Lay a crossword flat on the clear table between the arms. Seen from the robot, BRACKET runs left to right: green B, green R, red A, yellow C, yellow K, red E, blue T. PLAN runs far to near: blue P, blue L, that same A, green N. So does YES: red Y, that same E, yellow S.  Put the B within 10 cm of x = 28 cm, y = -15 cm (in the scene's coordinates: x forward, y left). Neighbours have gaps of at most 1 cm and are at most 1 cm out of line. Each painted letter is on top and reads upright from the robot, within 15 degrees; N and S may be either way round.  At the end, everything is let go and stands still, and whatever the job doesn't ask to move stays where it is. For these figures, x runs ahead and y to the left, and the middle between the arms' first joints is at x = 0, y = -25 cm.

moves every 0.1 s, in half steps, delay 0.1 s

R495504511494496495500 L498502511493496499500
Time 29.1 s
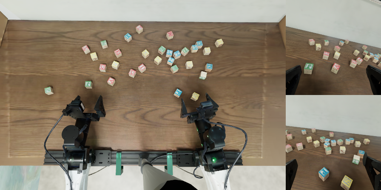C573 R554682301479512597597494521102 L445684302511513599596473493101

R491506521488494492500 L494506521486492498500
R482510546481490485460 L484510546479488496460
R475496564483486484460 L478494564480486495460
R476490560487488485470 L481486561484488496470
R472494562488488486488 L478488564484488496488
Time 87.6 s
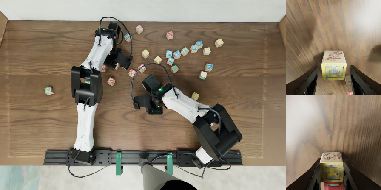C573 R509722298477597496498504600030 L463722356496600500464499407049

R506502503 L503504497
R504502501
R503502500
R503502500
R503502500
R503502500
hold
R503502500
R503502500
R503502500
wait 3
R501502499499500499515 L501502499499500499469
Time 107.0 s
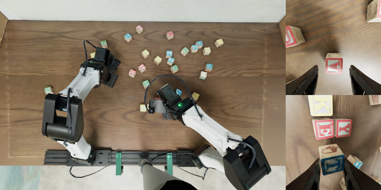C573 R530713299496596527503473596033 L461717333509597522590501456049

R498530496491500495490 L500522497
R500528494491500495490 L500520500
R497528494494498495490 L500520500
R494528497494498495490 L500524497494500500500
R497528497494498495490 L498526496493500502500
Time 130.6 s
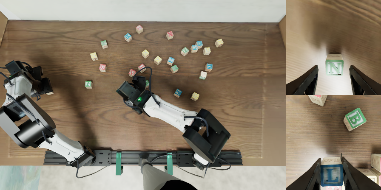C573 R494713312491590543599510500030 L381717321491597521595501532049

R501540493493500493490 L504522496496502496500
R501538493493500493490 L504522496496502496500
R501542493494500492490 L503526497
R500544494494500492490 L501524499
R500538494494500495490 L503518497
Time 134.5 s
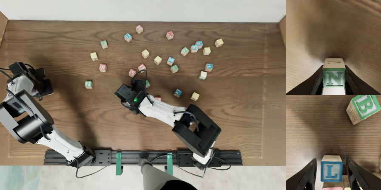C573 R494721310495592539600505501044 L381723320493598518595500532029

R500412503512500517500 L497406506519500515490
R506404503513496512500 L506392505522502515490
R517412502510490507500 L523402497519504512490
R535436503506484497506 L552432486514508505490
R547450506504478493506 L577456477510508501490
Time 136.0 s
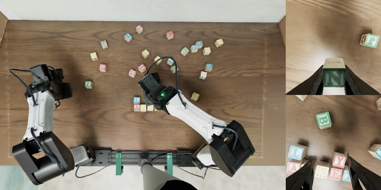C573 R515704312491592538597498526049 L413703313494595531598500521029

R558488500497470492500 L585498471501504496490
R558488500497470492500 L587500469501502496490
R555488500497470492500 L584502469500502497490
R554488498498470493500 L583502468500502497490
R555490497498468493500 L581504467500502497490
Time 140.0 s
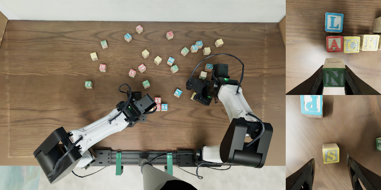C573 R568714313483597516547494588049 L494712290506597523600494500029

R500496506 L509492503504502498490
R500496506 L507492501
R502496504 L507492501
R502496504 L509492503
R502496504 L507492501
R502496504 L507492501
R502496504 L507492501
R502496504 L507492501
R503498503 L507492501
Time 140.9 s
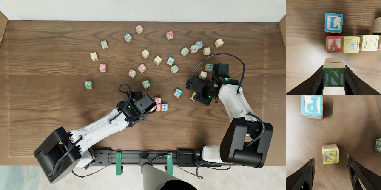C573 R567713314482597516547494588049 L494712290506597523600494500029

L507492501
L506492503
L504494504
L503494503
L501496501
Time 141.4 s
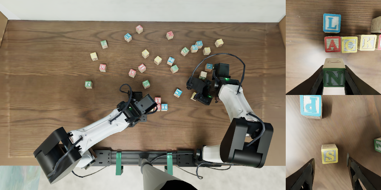C573 R568713314482597516547494588049 L494712290506597524600494499029

L501496501
hold
R499510499496498502500 L499510501499500501490
R499522499494498500500 L497524500495500506490
R500532497492498500500 L496536502493498507490
R498532496492500500500 L496542502492498509490
R497528494492500500500 L494536503493498507490
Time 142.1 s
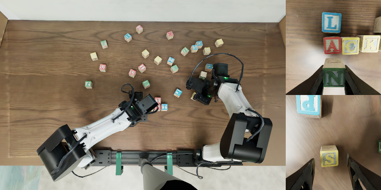C573 R568716314481597514547497588049 L495715290504597523600496499029

R498520496 L494526503495498506490
R498518496 L496522504496498504490
R498516496497500500500 L497522506
R498520493494500500500 L496524507
R497524492492500500500 L495524506496496504490
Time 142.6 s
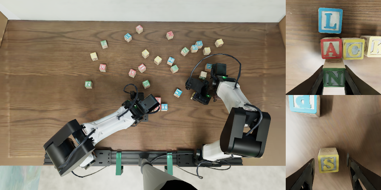C573 R568720315481598512547499588049 L495719291502598521600498499029

R497520494494500500500 L492524503496496504490
R498512496 L492518503496496504490
R498506496 L492510503
R498506496 L492508503
R498506496 L492508503
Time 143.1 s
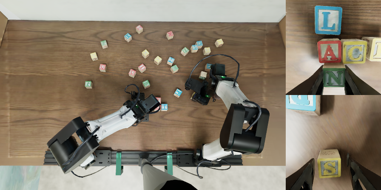C573 R568722315481598510547501588049 L496721291501598520600499499029

R497506494 L492508503
R497506494 L492508503
R497506494 L492508503
R497506494 L492506503
R497506494 L494504503
R498506493 L497502500
R498504493
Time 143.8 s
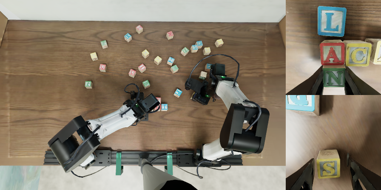C573 R568722315481598510547500588049 L495722292500598520600500500029

R498504493
R498504493
R498504493
R498504493
R498504493
R501504493
R501504493
R500504494
R500504494
R500504494
R500504494
R500504494
R501504493
R501504493
R501502496
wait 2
R500502497499500499469 L500500500500500500516
R500502497499500499469 L500502500500500500516
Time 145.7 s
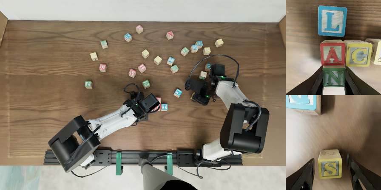C573 R568722314481598509547501588042 L495722291499598520600500500031

R501502499499500499485 L500502500500500500511
R503502497499500499490
R503502497499500499490
R503502497499500499490
R501486499504500498490 L501484501504502496500
R501468501507500498490 L503470503507500493500
R501444501516500498490 L503446503510500487500
R502422507524500495490 L503426503515500481500
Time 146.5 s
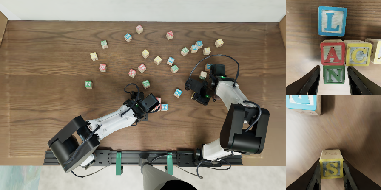C573 R568721314481598510547500588029 L495721291500598520600500501043

R493418504524508498490 L500422508516506483500
R486426495517518500490 L493430510514512488500
R465446481507532501490 L479448522508522497500
R447458472502542504490 L477452533509530503500
R434470465499550507490 L473458543507536504500
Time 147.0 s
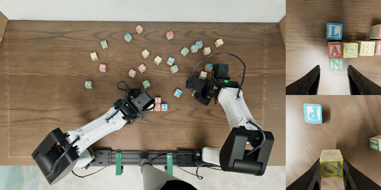C573 R564709313483596521553491584029 L492710294507596526600494498043

R432478461497556509490 L473462543506542505500
R455484472497544506490 L484470529506534503500
R458488472497548506490 L484474529504536504500
R450490469497550506490 L480476533503538506500
R458490474500540506490 L484478529503532503500
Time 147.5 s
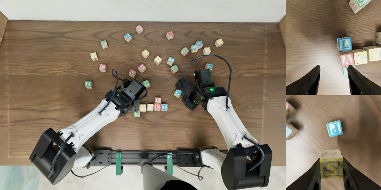C573 R551707306485596522572495569029 L486706302506596526598499482043

R458486474502546507490 L484482529502536504500
R451488470502550507490 L477486530499538507500
R460488476502540507490 L484488526500532506500
R460488476503546508490 L484486529500534506500
R452488472503550508490 L480486533500536506500
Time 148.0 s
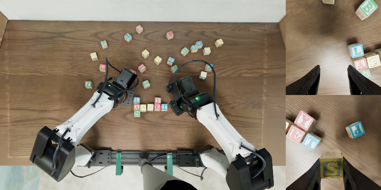C573 R539706300486596523585500553029 L480703309505596526595503468043

R461488477503540508490 L484488529500530503500
R460488479505546510490 L482486527499534504500
R454490476505548510490 L481484529499536504500
R460490479506540508490 L487486529500532503500
R467492485506544511490 L489486526500532503500
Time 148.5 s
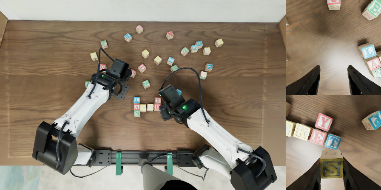C573 R528706293487596525594504534029 L474701315505597524589507455043

R469494490507544510490 L491488521500532503500
R467496488505540510490 L489486523501532501500
R480496495504532507490 L495488514501526501500
R486502500504530504490 L500488511500524500500
R486504503504528504490 L502486510500524500500
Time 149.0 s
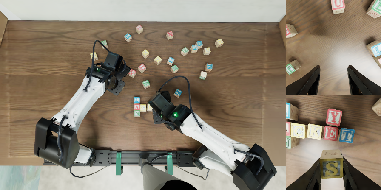C573 R521707289487595527599509513029 L470699320505597523581510443043

R487506505503526503490 L502486510500522500500
R495506506503518500490 L503488506501516499500
R497506509504512498490 L506492503500512497500
R499506510503506497490 L507496501500510497500
R499508507501504496490 L507496501500508497500
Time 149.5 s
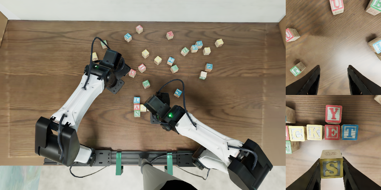C573 R520710288490596527599510504029 L469698321504597522578511438043

R499508507503502494490 L507496501501506496500
R497502509 L507496501501506496500
R496496510506502500490 L508496500501506496500
R498492511506502500490 L508496500501506496500
R499492510506502500490 L508496500501506496500
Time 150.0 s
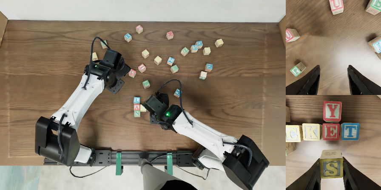C573 R520712288492597525600507503029 L469698321504597522577511438043

R499492510506502500490 L507496501501506496500
R499492510506502500490 L508496500501506496500
R499492510506502500490 L507496501500506497500
R499492510506502500490 L506496500
R497492509506502500490 L506496500
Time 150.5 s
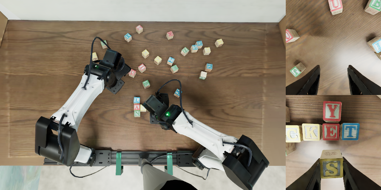C573 R520712288492597525600507503029 L469698321505597522577510437043

R497492509 L506496503
R496492507 L506496503
R495492506 L506496503
R495492506 L504496501
R493494504 L504496501
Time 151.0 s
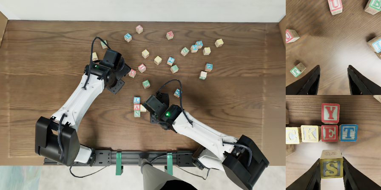C573 R520712289493596526600506502029 L470698321505597522577510436043

R493494504 L504496501
R493494504 L504496501
R494494503 L504496501
R494494503 L503498500
R494494503
R494494503
R494494503
R496494504
R496494504
R497494503
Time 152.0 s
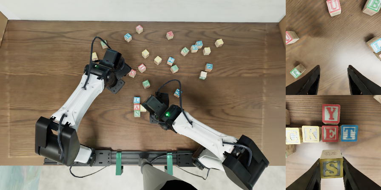C573 R520712289493596527600506502029 L470698321506597522576510435043

R497496503
R497496503
R497496503 L511500505503502497500
R497496503 L523500511505506494500
R497496503 L550502520507510490500
R499496501 L572506526507514490500
L573508522504514490500
L580508520504514490500
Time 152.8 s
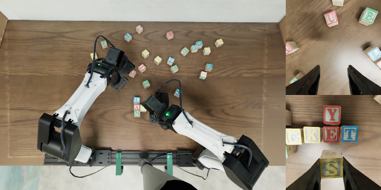C573 R520711289493596527600507502029 L476698325512596525573509433043

L584506524505512489500
L593504527505512489500
L593508524505510489500
L593508524505510489500
L593508524502508489500
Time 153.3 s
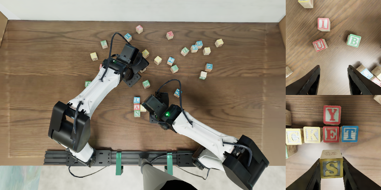C573 R520711289493596527600507502029 L492699332520594528567508426043

L593510524502510489500
L594510526504510487500
L591510523502510489500
L594510523502510489500
L597510523502510489500
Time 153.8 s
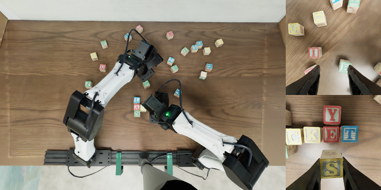C573 R520711289493596527600507502029 L509701339528591530561507421043

L595512521502510489500
L595514521502510489500
L595514521501512487500
L595516518501512487500
R501510501497500497490 L594518517501512487500
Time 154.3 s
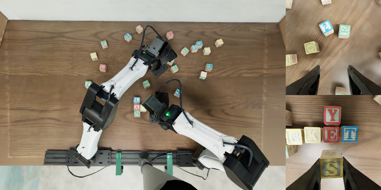C573 R520711289493596527600507502029 L526703346537588530555506417043

R503520503496502496490 L590520513502512489500
R504526501494502495490 L579520509501512490500
R506528500493502493490 L559516501498510493500
R506534500493502493490 L547520497498510493500
R504538501493502493490 L538526495498510496500
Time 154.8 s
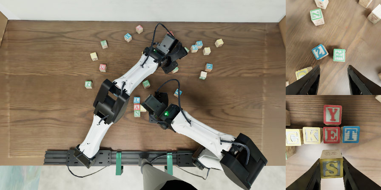C573 R519713290494596526600506502029 L539705351544585530550504414043

R507540501493502490490 L537530493498510496500
R510536498493502490490 L535528492498510496500
R510534501493504493490 L528526488499508499500
R509532503494504495490 L524522487499506499500
R509532503493504493490 L522522488
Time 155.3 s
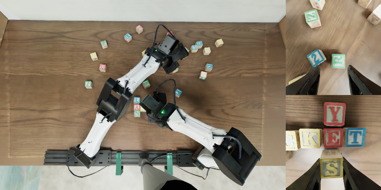C573 R519717290496597525600504502029 L541709353546584527548502412043

R510534501493504493490 L521526487497506500500
R510532504494504495490 L518532484496506502500
R509524503496504496490 L518528484497504503500
R511520500494504495490 L518518484
R510518498494502495490 L519512485
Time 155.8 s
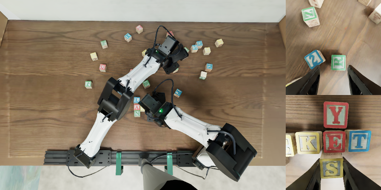C573 R518719291497597524600503501029 L542712353547584527547502412043

R510518498496502496490 L518512487
R510516498496504496490 L517512488
R510516498496502496490 L515514487
R510516498496502496490 L515514487
R510516498496502496490 L514512488
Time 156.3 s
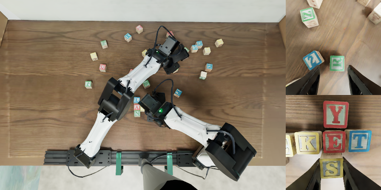C573 R518720291497597523600502501029 L543712352547584526547502412043

R510516498496504496490 L510510493
R510516498496504496490 L508510494
R510514498 L508508494
R508512500 L508508494
R508512500 L508508494
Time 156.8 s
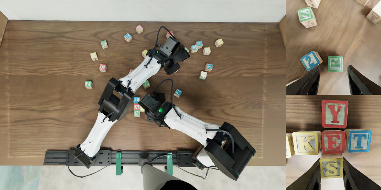C573 R519720291498597523600502501029 L543712352547585526546502411043

R507512498 L508508494
R507512498 L508508494
R507512498 L508508494
R507512498 L508508494
R507512498 L508508494
R507512498 L506504497
R507512498
R507510498
R504506498
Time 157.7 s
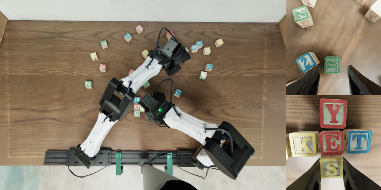C573 R519721291499597522600501500029 L544713350547585525545501411043

R504504498
R503504497
R503504497
R503504497 L497504500
R503504497 L497506500499500501500
R503504497 L497518497
R503504497 L496530496494500503500
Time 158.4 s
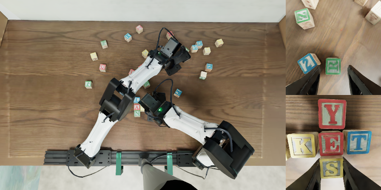C573 R519721291499598522600501500029 L544713351547584526546502411043

R503502497 L496536496493500504500
R503502497 L497534497494500503500
R503502497 L497528497
R503502497 L499514499
R503502497 L497516497
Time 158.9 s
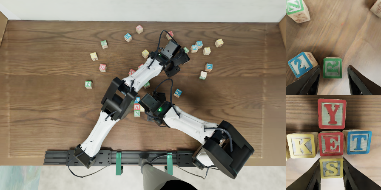C573 R519721291499598522600501499029 L544718351546586524546501411043

R503502497 L496522496494500503500
R503502497 L494530495494500503500
R503502497 L494532495494500503500
R503502497 L496520496
R503502497 L496512496
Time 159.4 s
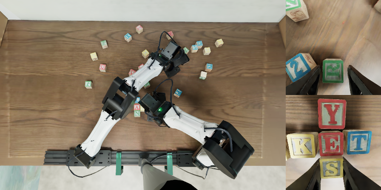C573 R519721291499598522600501499029 L544721351545586524546501411043

R503502497 L496508496
R503502497 L496508496
L496508496
L496508496
L496508496
L496508496
L496508496
L496508496
L496508496
L496508496
L496508496
L496508496
L496508496
L496508496
L496508496
L496508496
L497504497
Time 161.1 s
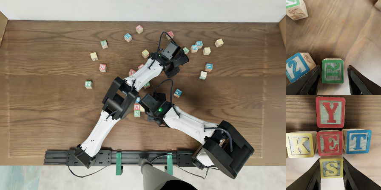C573 R520722291500598522600501499029 L544722351545586523546501411043

hold
hold
hold
R500500500500498500516 L499502499499500501474
R500500500500498500516 L500502497499500501474
R500500500500500500510 L499502499500500500487
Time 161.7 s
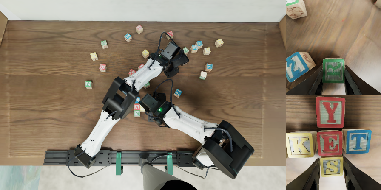C573 R520722291500598522600501499039 L544722351545586523546500411029

L499502499500500500490
L499502499499500501490
L499502499499500501490
R499484501504498504500 L500476500501500499490
R496468504507500507500 L501450501504500496490
R496446504512500514500 L501412501510500493490
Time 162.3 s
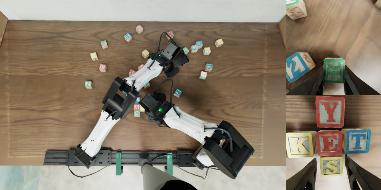C573 R520721291499598522600501499044 L544722351545586523546500411028

R495430506516500518500 L501376501514500488490
R503430508515498517500 L504354504519504485490
R516440509513498512500 L507338510524506484490
R540454516507494507506 L506358505522510488490
R557462521506492503506 L506382505518514492490
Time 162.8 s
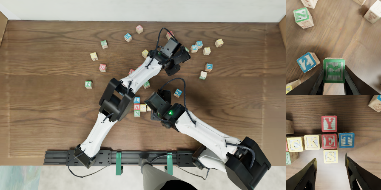C573 R522709293491595531599511498045 L544711350547584526545502411028

R544478514503490500500 L509402508518512492490
R544486514501486499500 L506410505520514491490
R556490517499484499500 L494420497517514494490
R553490514499486499500 L493422493517514494490
R551490515499482499500 L472426477517514494490
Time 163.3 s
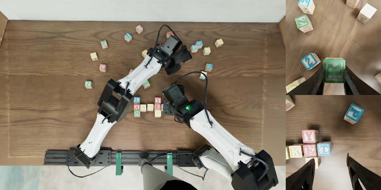C573 R535705298491594533599511496049 L544707349548585524538504408028

R554492518497480497500 L452432463515514495490
R550492517497482497500 L447434463513512495490
R540488516499480499500 L444434466514512494490
R535484519500480500500 L441440464514512494490
R536482523503482500500 L435446455513514495490
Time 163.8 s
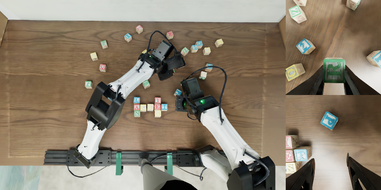C573 R548705301493595529600507498049 L534706340548585522532506405028

R523478525503482500500 L435448452513514495490
R512476525503482500500 L435448455514514494490
R505476524503484500500 L436450454514514494490
R499476518501486501500 L436454454514514494490
R493476516501488501500 L436458454514514494490
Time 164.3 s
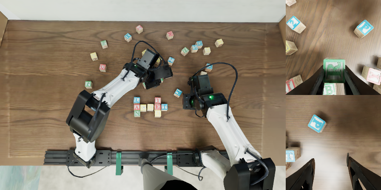C573 R555704303494596527600505503049 L520706328548585519525507404028

R489476517503488500500 L438460455514516494490
R489476517503490500500 L438462452514516494490
R491478516503490500500 L438464452514516494490
R491478516503490500500 L439466451514516494490
R489478514503490500500 L441470452514516494490
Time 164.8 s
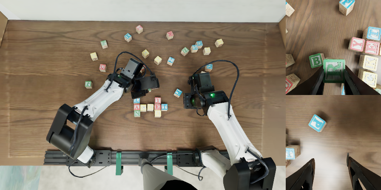C573 R555702303494596526600505506049 L506706316549585516519508402028

R489476514503490500500 L439474451514516494490
R491476516503488500500 L439478451514516494490
R491476516503488500500 L441482449511518494490
R489476514501488499500 L446486452511518494490
R489476514503490500500 L456486459511516494490
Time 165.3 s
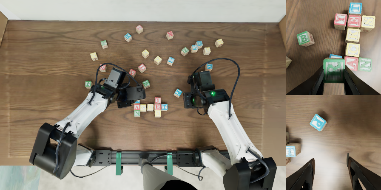C573 R555701303494597524600504508049 L492706305551585515512510401028

R489478517503490500500 L471484473511514494490
R491478516503492500500 L480488481508514494490
R492478514503492500500 L484496485507512496490
R492478514504492501500 L487500485504510496490
R491480516504492501500 L490496488504510496490
